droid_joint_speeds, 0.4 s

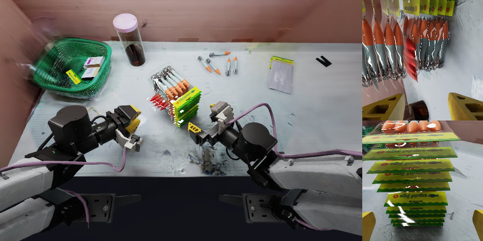R joints 40 90 10 67 -1 0, 270 -76 106, 73 65 -22, 66 -75 0, 94. L joints -21 67 13 28 22 98, 269 139 103, 64 -65 -41, -31 27 -91, 42. Camera 51 -5 554, 42 0 -91, 0 -100 0

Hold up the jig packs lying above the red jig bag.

[0.00, -0.03, 0.00, -0.04, 0.00, 0.00, 0.00, 0.01, -0.03, 0.02, -0.05, 0.01, -0.01, 0.56]
